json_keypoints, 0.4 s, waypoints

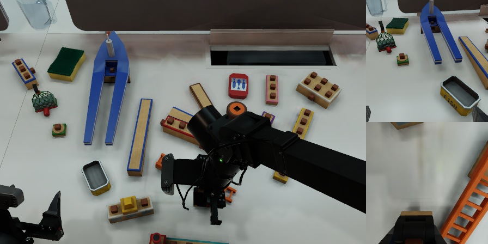R 276 -38 56, -1 25 -97, 100 2 0, 31. L 240 278 122, 95 -11 -28, -11 -99 0, 89. Camera -3 -8 719, 57 2 -82, 3 -100 0
{"right": {"points": [277.2, -67.8, 172.5, 250.6, -38.3, 56.4, 301.8, -37.1, 56.3]}, "left": {"points": [125.7, 290.7, 155.9, 234.1, 223.8, 122.5, 246.2, 331.8, 122.1]}}

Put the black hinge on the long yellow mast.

{"right": {"points": [286.2, -110.2, 205.3, 289.5, -78.5, 89.1, 307.6, -87.0, 89.1]}, "left": {"points": [125.7, 290.7, 156.0, 234.1, 223.8, 122.5, 246.2, 331.7, 122.2]}}
